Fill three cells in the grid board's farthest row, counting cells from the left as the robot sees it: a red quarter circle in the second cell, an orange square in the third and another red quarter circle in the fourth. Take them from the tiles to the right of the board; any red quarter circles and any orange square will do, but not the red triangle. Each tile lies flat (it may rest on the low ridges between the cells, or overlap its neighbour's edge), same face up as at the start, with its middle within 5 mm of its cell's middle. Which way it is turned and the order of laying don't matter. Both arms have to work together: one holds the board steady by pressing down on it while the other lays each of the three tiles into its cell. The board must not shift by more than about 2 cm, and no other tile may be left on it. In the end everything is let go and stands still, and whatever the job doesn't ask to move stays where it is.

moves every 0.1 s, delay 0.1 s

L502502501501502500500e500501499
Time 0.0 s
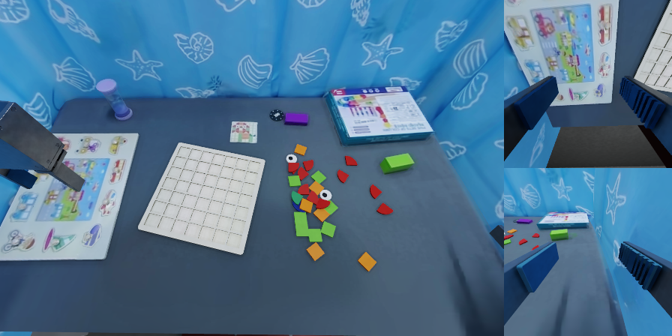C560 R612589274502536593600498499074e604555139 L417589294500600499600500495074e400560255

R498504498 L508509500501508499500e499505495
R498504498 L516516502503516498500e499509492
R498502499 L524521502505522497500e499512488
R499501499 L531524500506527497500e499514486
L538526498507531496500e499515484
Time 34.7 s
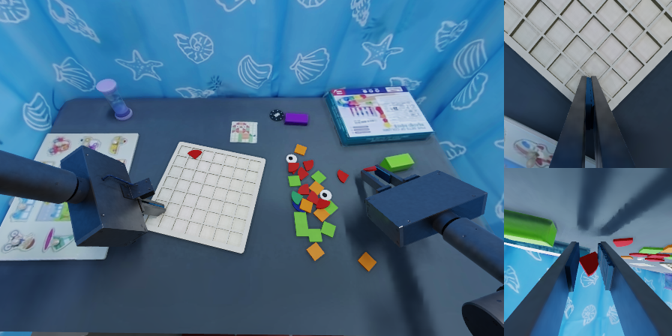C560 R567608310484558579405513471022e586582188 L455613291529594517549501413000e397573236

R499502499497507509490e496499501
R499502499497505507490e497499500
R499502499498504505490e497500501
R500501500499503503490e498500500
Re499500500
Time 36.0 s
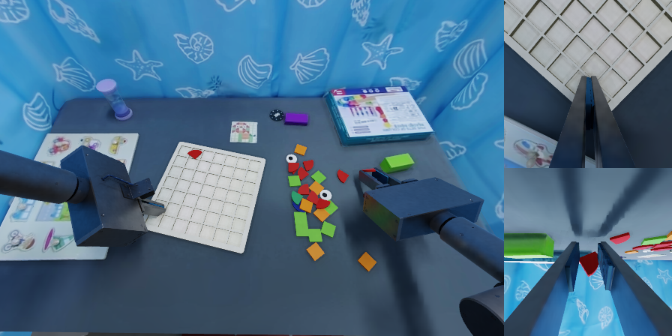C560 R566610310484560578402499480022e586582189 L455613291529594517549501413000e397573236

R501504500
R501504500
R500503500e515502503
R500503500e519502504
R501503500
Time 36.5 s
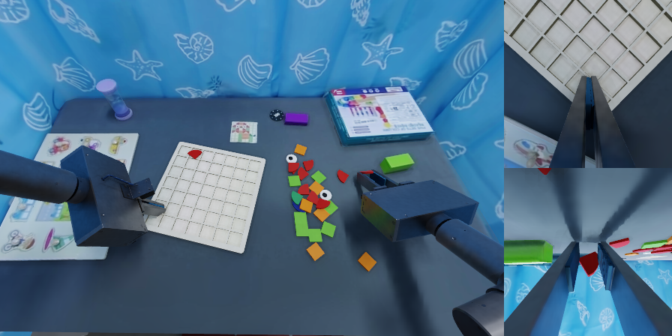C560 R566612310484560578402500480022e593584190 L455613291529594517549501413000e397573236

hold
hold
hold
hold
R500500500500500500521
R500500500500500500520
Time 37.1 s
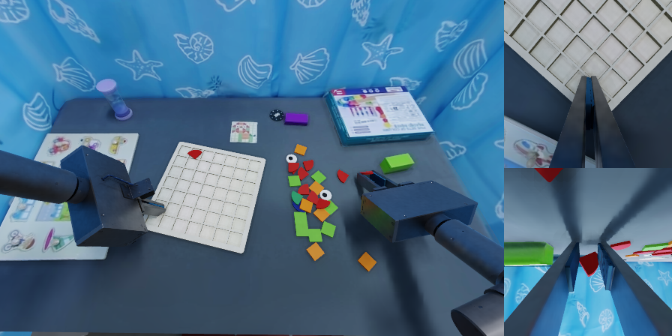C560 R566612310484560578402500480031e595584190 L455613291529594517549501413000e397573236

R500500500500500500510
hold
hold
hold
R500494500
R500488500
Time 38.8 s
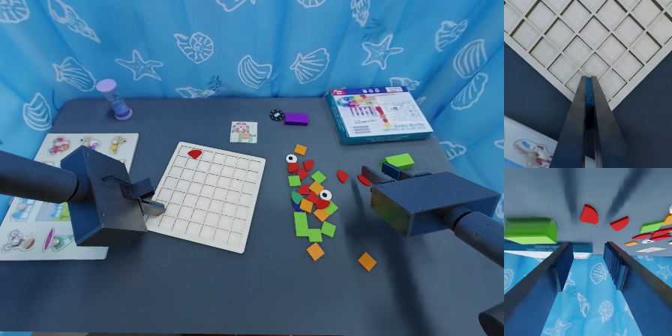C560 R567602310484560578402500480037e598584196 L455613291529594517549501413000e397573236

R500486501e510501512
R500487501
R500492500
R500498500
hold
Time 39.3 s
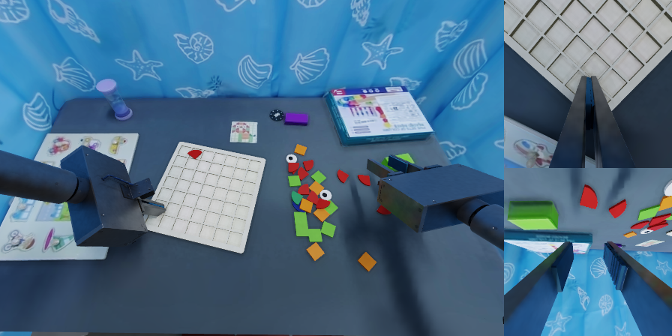C560 R567596310484560578402500480037e599585199 L455613291529594517549501413000e397573236

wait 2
Re501500500
R500500500500498498500e501500500
R500501500501497496500e500500500
R501502500501496494500e500500499
R501503501502494491500e499500500
R501503501502494489500e498500499
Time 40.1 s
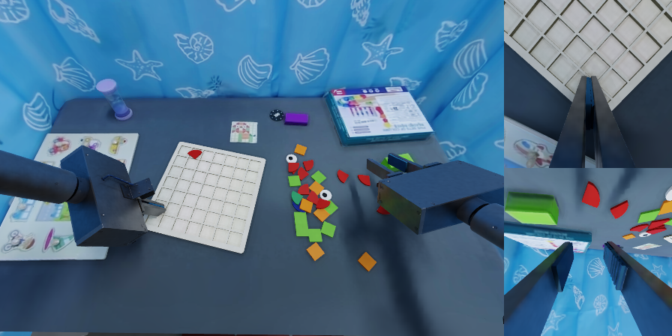C560 R567596311484560579404509474037e599585200 L455613291529594517549501413000e397573236

R501502501502493487500e498500500
R500503500502491486500e498500500
R501504500502490485500e498500499
R501505501503489483500e498500499
R501505501503489481500e498500499
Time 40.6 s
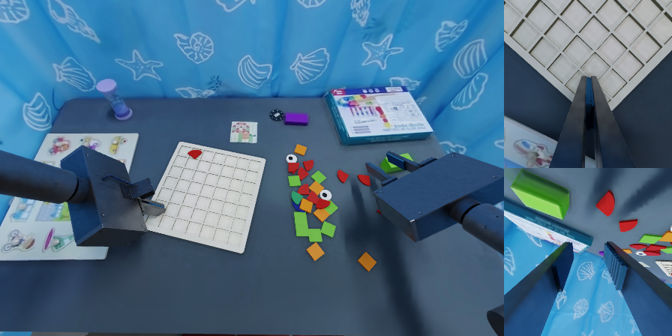C560 R568598311489560579416537460037e598584200 L455613291529594517549501413000e397573236

R501504500502488481500e497500500
R501504501502487480500e497500500
R501505501502487478500e497500499
R501505501502486477500e497500499
R501504501502485477500e498500498
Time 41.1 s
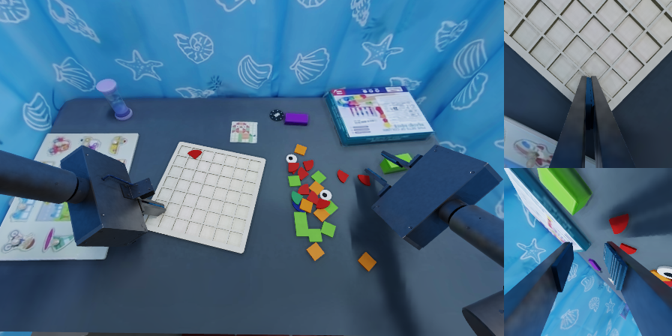C560 R568601312494561579450567445037e596584199 L455613291529594517549501413000e397573236

R501504500502485477500e498500498
R501504500502485476500e497500498
R501505500502485476500e497500499
R500504500501484476500e497500499
R500504501501484475500e496500500
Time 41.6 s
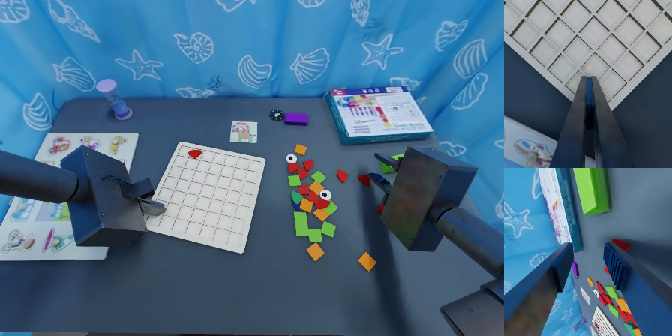C560 R568603312499560580503580440037e595584198 L455613291529594517549501413000e397573236

R500504501501485476500e496500500
R499503500500485476500e496500500
R499503500500485476500e496500500
R499502500500485476500e497500499
R500502500500485477500e497500499
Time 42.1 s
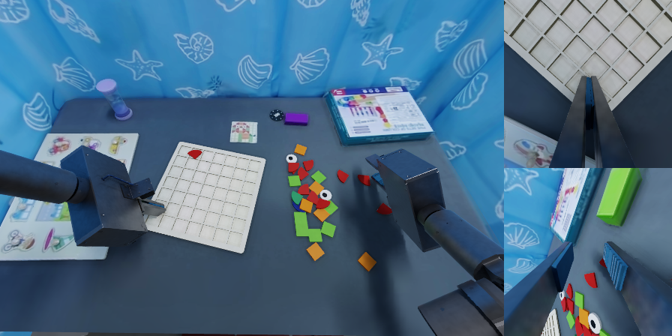C560 R568605312504559581555566449036e593584198 L455613291529594517549501413000e397573236

R500502500500486478500e497500499
R499502500500487479500e497500500
R499502501499487480500e497500500
R499502500499488480500e497500500
R499501500500489482500e498500500
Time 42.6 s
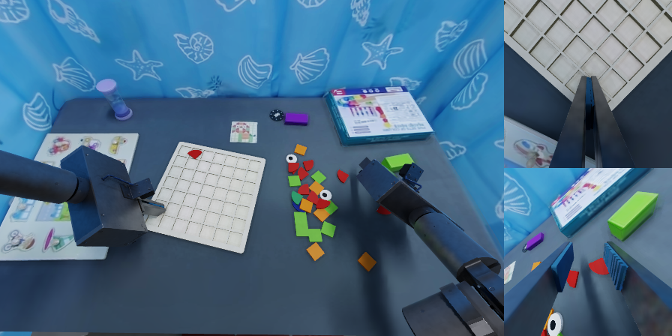C560 R568606312508558581587536466036e591584198 L455613291529594517549501413000e397573236

R499501500499490483500e498500499
R499501500499491485500e497500500
R499501500499491487500e499500499
R500501500499492488500e499500499
R499500500500494490500e499500500
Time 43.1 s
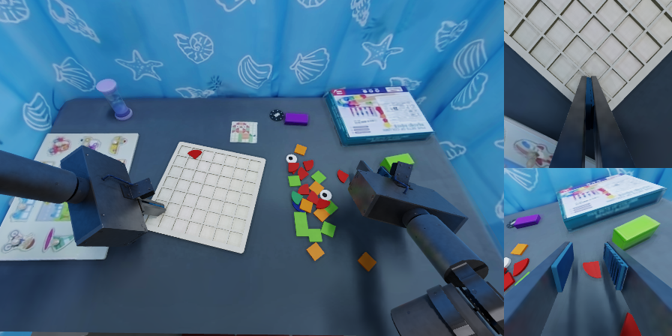C560 R567606312510557582598510482036e590584197 L455613291529594517549501413000e397573236

R499501500500496492500e499500500
R500501500499497494500e499500500
R500500500499498497500e500500500
Re500500499
hold
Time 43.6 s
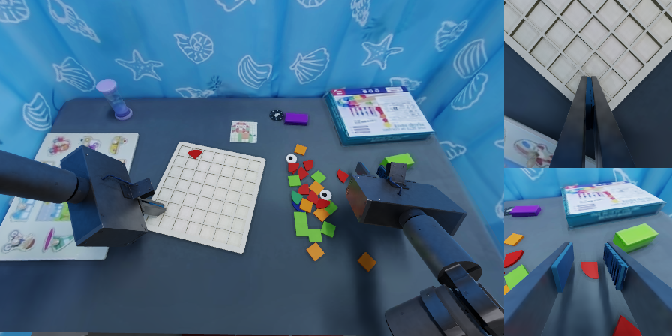C560 R566606312511556582599501486036e589583197 L455613291529594517549501413000e397573236

hold
hold
hold
R500503500
R501505500
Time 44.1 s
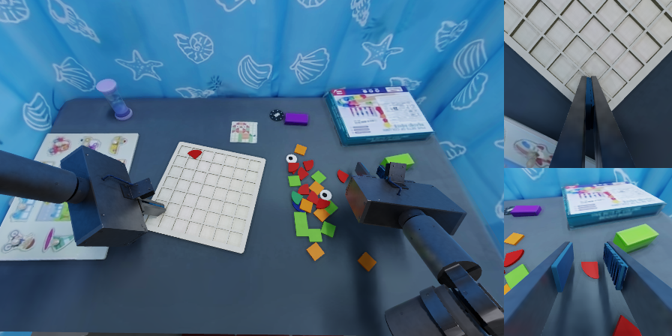C560 R566607312511556582599501487036e590583198 L455613291529594517549501413000e397573236

R501505500e514502506
R501505499e516502508
R502504500
R501503500
R500504500
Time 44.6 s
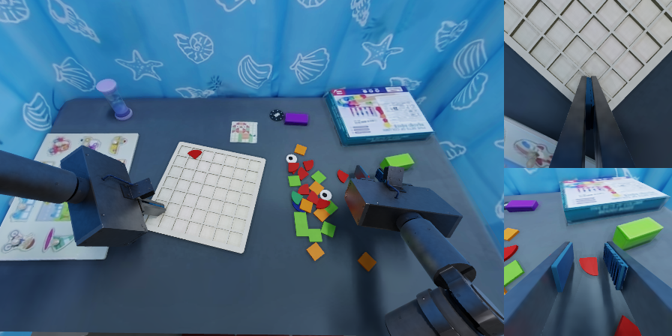C560 R567609312511557582599501486036e594584199 L455613291529594517549501413000e397573236

R500504500e511501505
R500503500e512501507
R501503500
R501503500
R501504500
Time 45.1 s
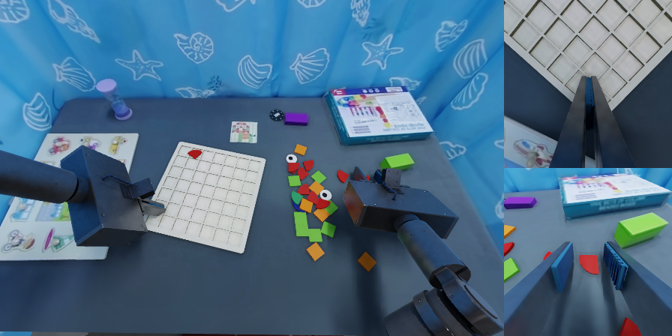C560 R567611312511557582599501486036e597584201 L455613291529594517549501413000e397573236

R501504500
R501503500e508500503
R500503499e508500504
R500502500
hold
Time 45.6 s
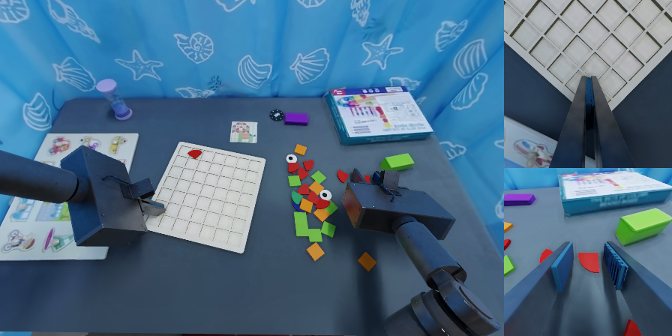C560 R567612312510556582599501487036e599584201 L455613291529594517549501413000e397573236

hold
hold
hold
R500501500500500500463
R500501500500500500463
R500500500500500500478
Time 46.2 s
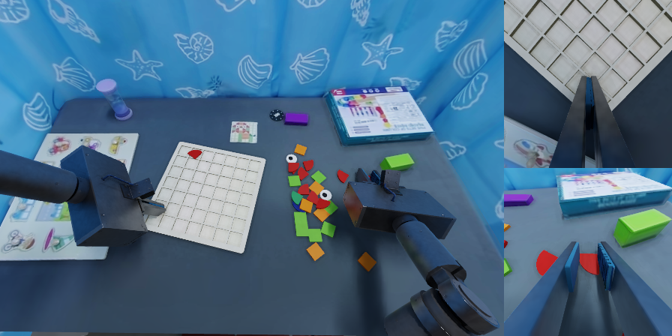C560 R567613312511556582599501486022e599584202 L455613291529594517549501413000e397573236

R500500500500500500478
R500500500500500500478
R500494500
R500488500
R500486500
R500487500
R500493500
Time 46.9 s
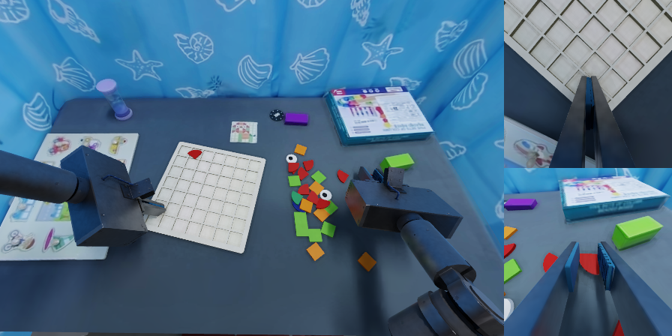C560 R567608311511557582599501487022e599584202 L455613291529594517549501413000e397573236

Re504500503
Re504500503
hold
hold
hold
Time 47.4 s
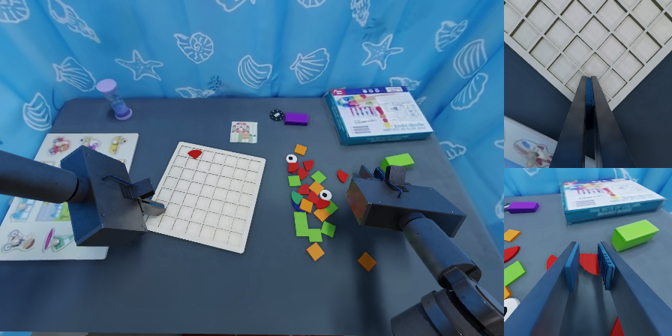C560 R567608311511557582599501487022e598584205 L455613291529594517549501413000e397573236

R491499502501498501490e500500503
R467497508501492503490e497499513
R437494513501486505490e493497526
R413491513502481506490e490493537
R398490510503476506490e487489544
R394491503502474505490e485484548
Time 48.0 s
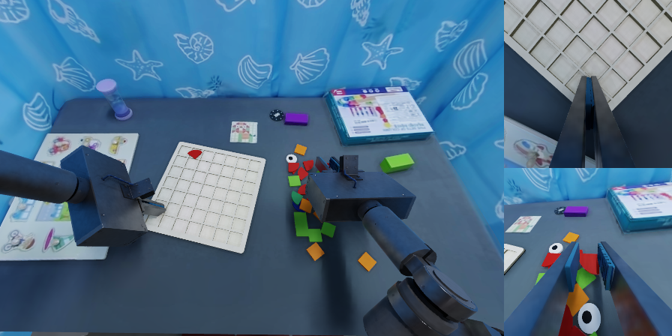C560 R530605317481554582598510516022e594580219 L455613291529594517549501413000e397573236

R399494497501475503490e483478552
R413497496501477500490e482472552
R431502499500480497490e482468548
R450504504500484495490e482465543
R466504510501488494490e484465537
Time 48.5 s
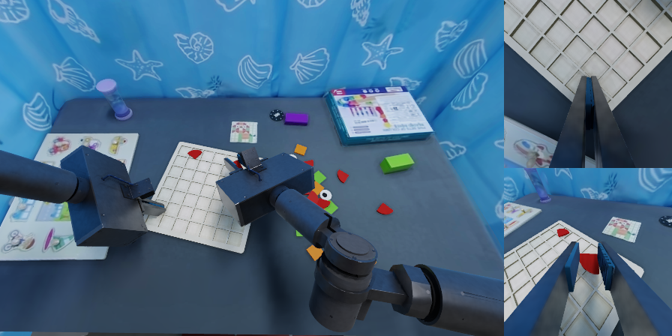C560 R487605316451555568584509554022e586567243 L455613291529594517549501413000e397573236

R480502518502493494490e485466530
R490499521503496495490e488471523
R495497519502498497490e492478515
R498497512e495487508
R500498505e499495503
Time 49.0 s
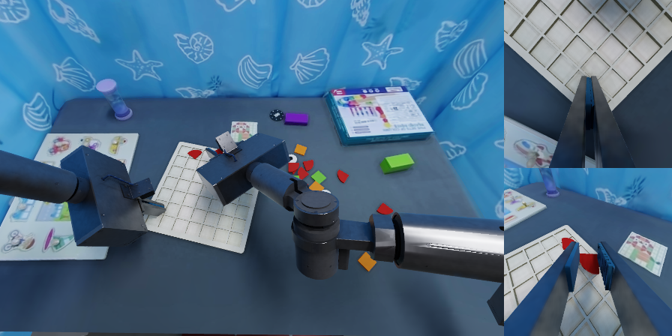C560 R481605325450557565580501560022e580553255 L455613291529594517549501413000e397573236

hold
hold
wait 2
R501503500
R500505500
R500505500
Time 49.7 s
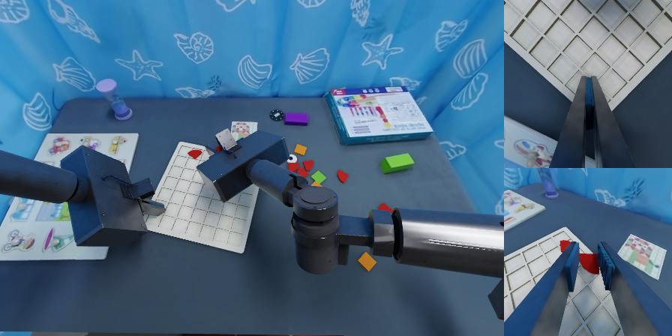C560 R481605326450556566580501560022e580553256 L455613291529594517549501413000e397573236

R500505500
R500504500
R500504499
R500504499
R500503500
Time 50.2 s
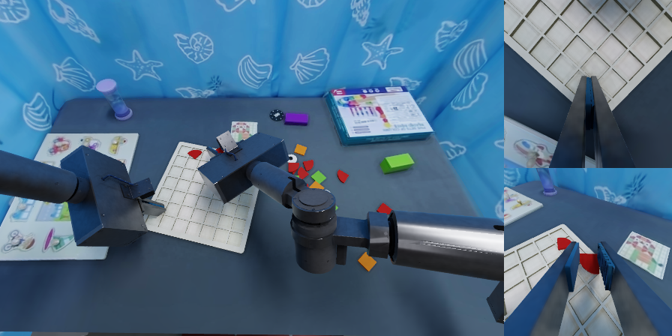C560 R481608325450556566580501560022e579554255 L455613291529594517549501413000e397573236

R500503500
R500504500e499506495
R500504500e498506495
R500504499
R500503500
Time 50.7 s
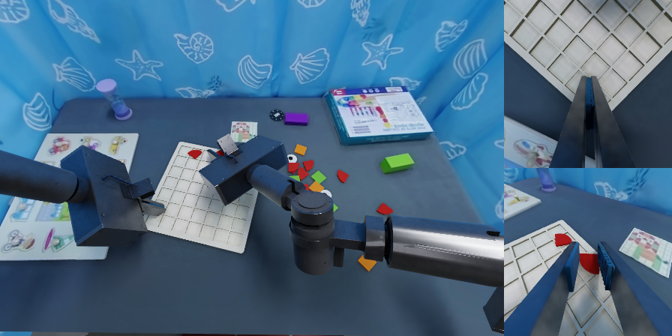C560 R481610325450556566580501560022e579555253 L455613291529594517549501413000e397573236

R500503500
R500503500
hold
hold
hold
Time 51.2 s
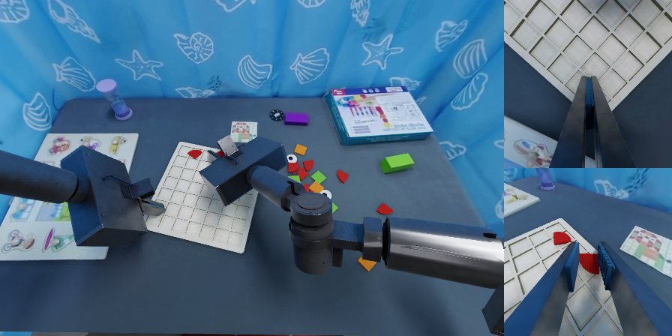C560 R481611326450556566580501560022e579556253 L455613291529594517549501413000e397573236

hold
R499501499
R498501497
R499500498
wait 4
R500500500501499499518
R500500500501499499518
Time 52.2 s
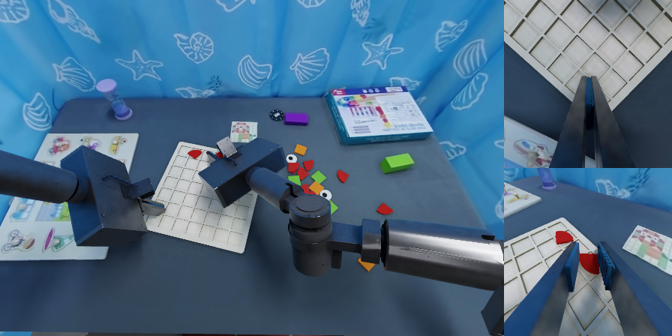C560 R480611325450556565579501561030e578556252 L455613291529594517549501413000e397573236

R500500500500500500509
hold
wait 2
R500494500
R500488500
R499487500
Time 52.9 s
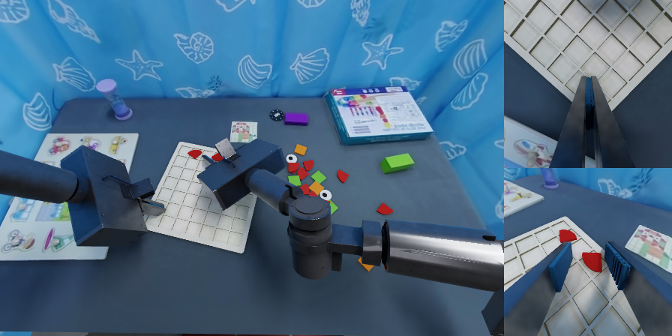C560 R480609324449557565579500561039e579555253 L455613291529594517549501413000e397573236

R500493500
hold
hold
hold
R503499502500502500500e500502498
R511495508501508501500e498507493
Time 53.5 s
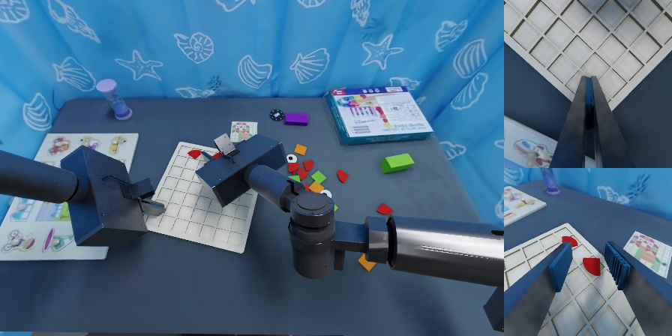C560 R481607325450556566580500560039e579556252 L455613291529594517549501413000e397573236

R523491514502516502500e497514486
R537491517501522502500e495518480
R554495517500528502500e495521476
R569501513500532502500e495521473
R576507505499532500500e496520472
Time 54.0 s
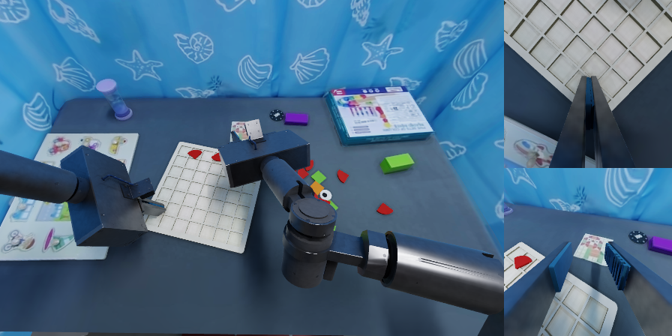C560 R505603334483553583598503519039e577563244 L455613291529594517549501413000e397573236

R574512496497529499500e495517474
R561512490497523498500e497512479
R538508491498514498500e498507487
R514503496499505500500e499503495
R502501499
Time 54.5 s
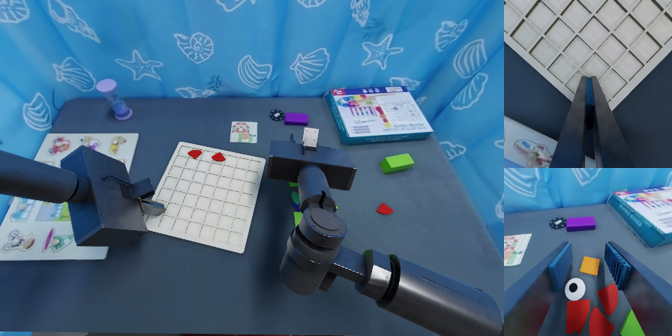C560 R532607331514557581599501483039e575570234 L455613291529594517549501413000e397573236

hold
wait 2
R500502500
R501504501
R501504501
R501504500e505497509
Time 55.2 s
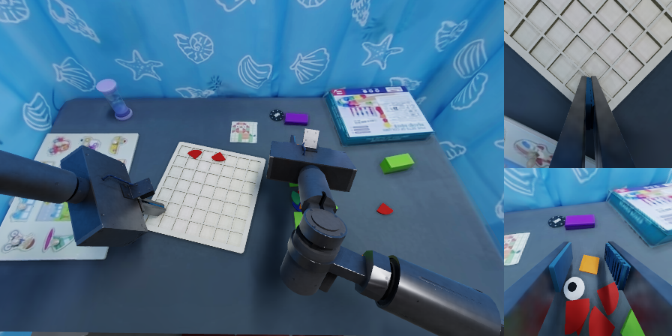C560 R532608331513557581599502483039e576570234 L455613291529594517549501413000e397573236

R501504500e506496512
R500503501
R501503501
R501503500
R500503500e503496508
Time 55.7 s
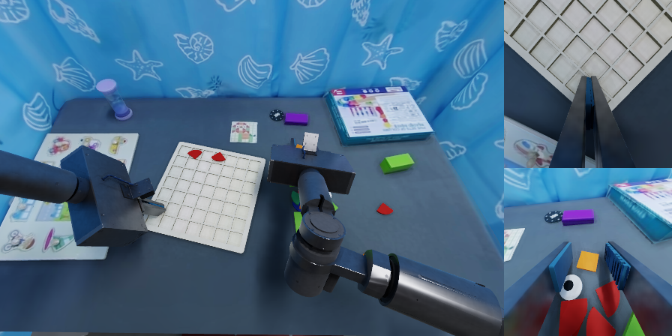C560 R532611331513557581599501483039e578569237 L455613291529594517549501413000e397573236

R500504500e504495510
R501503501
R501503501
R501503501
R501503500
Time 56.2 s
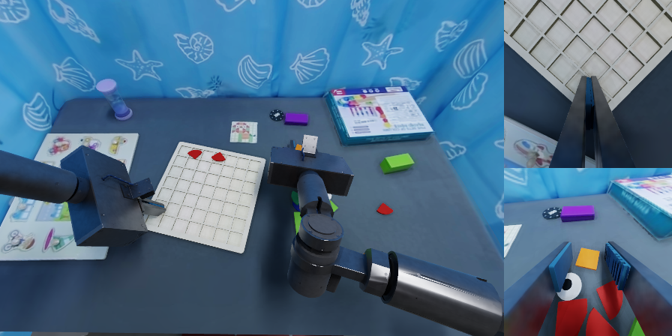C560 R532613331513557581599501483039e579568239 L455613291529594517549501413000e397573236

Re502496506
Re502496507
hold
hold
hold
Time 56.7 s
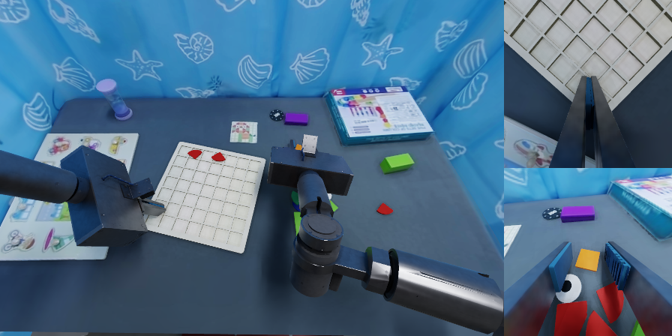C560 R533613331513557581599501483039e580567240 L455613291529594517549501413000e397573236

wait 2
R500500500500501500460
R500501500500501500460
R499501500500500500477
R500500500500500500477
R500500500500500500477
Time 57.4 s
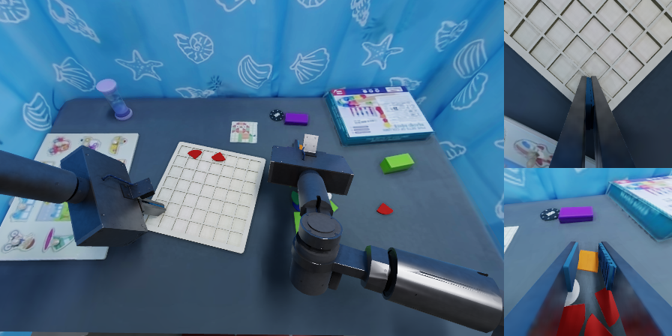C560 R533613332514556581598501482023e580567241 L455613291529594517549501413000e397573236

R500494500
R500488500
R500486501
R500486501
R500486500e505493511
R501486500e505492512
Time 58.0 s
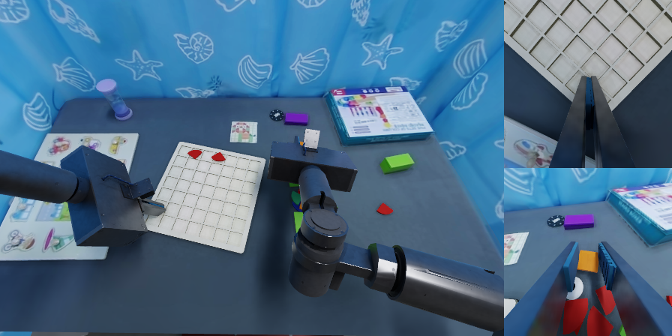C560 R532607331513557581599502483023e580566242 L455613291529594517549501413000e397573236

R500493500
hold
hold
hold
R497499501500499500490e500499501
R487498504501495500490e500497503
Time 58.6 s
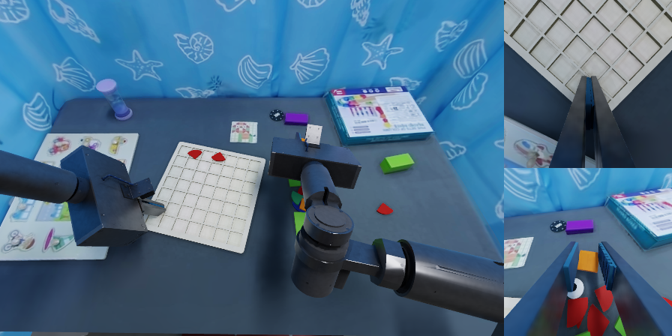C560 R532604331513557581599502483023e581564245 L455613291529594517549501413000e397573236

R475498506502490500490e500495506
R465498507502486501490e499492509
R456498507502483501490e499489511
R451498506502480500490e498486513
R447499503501478500490e498485514
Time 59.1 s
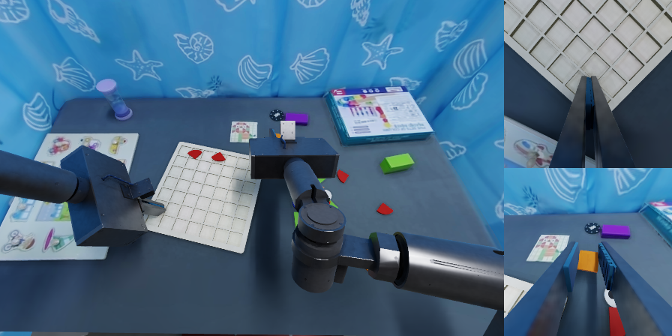C560 R511603334488554583599503512023e581560250 L455613291529594517549501413000e397573236

R448500499501477500490e498483514
R450501495501476499490e499483514
R455503493501477499490e498481514
R460504491500478499490e497481514
R466504491500479498490e497481513
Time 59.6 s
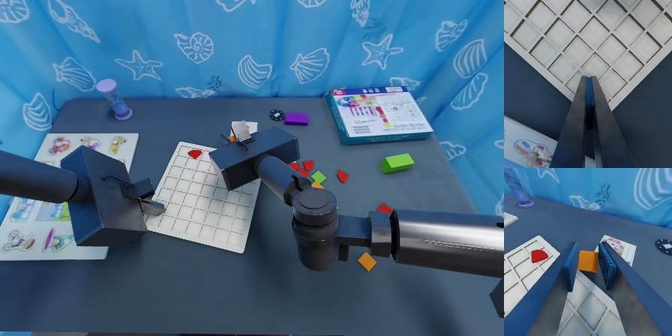C560 R485605331455554571584501554023e580550257 L455613291529594517549501413000e397573236

R473503490499481499490e498482511
R480502491499484499490e499483510
R485502493499486499490e498484509
R489501494499488499490e499486507
R493500496499490500490e500489506
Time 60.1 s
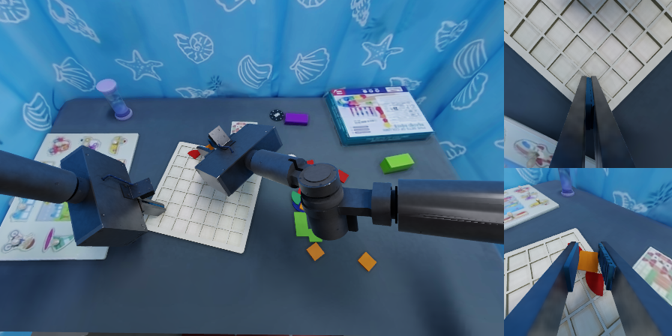C560 R474607326437556553565500576023e579542262 L455613291529594517549501413000e397573236

R496499497500493500490e500492504
R498499498500497499490e500495502
Re499498501
hold
hold
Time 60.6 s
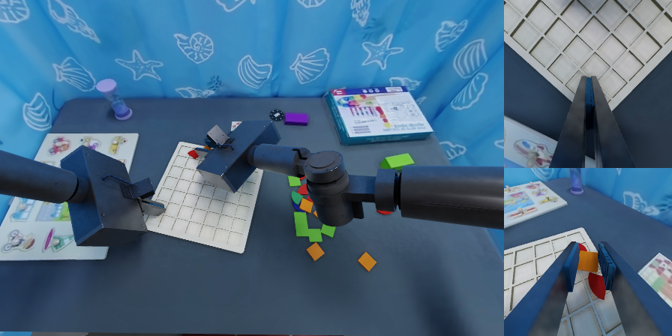C560 R474607326434557549560500580023e579539263 L455613291529594517549501413000e397573236

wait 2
R500502501
R500503500
R500503500
R500504500
R500504500e501509496
